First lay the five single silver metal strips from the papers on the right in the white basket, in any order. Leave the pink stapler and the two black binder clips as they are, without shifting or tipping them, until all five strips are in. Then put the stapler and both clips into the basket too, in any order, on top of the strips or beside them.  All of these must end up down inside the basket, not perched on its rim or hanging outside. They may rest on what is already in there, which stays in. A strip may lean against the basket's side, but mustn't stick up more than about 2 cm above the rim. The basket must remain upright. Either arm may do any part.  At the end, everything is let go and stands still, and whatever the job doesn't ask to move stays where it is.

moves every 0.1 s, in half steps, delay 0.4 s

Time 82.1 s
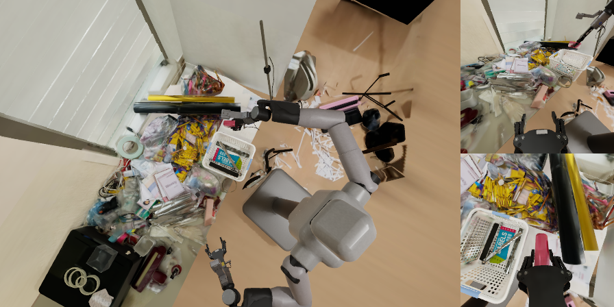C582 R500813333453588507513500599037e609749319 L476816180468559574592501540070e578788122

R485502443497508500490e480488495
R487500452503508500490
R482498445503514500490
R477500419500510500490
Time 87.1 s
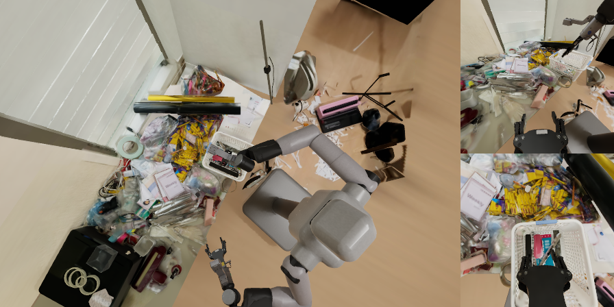C582 R486817293458588522546500589049e589756307 L476816180468559574592501540070e578788122

R548492545502500504500
R554494553
R537496534e545486522
R535496533502500504500
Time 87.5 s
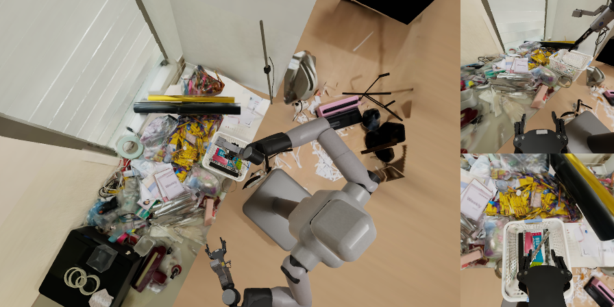C582 R495811300456587522545500589049e599754314 L476816180468559574592501540070e578788122

R545494539
R557496553503502503500
R538498535
R537498531
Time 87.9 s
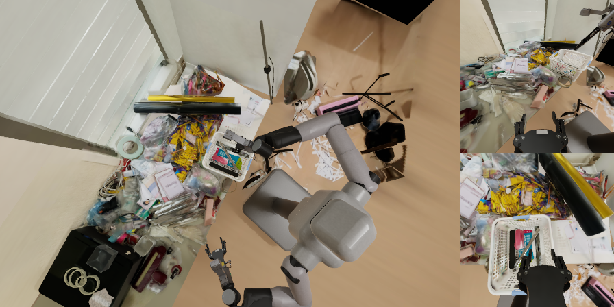C582 R503811308454586523545501589049e610753319 L476816180468559574592501540070e578788122

R545496539500500503500
R556494555502502504500
R538496535
R538496533500500503500
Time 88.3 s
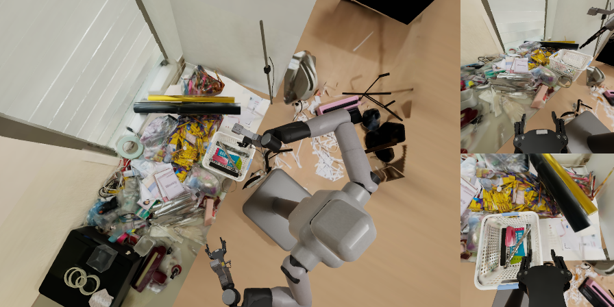C582 R512810316453585524545500589049e621752322 L476816180468559574592501540070e578788122

R547496538502498504500
R554498550
R537498534
R529496527500502503500
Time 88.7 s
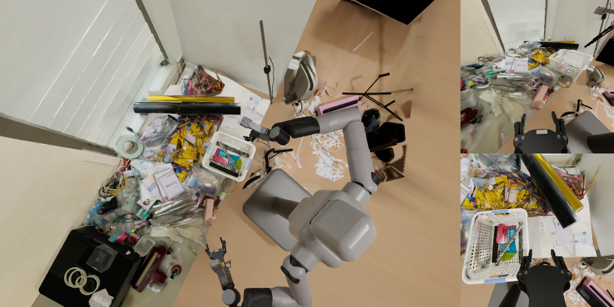C582 R520810323452584525546500589049e631751323 L476816180468559574592501540070e578788122

R529496524
R528498526
R522496520501500501500
R518496516
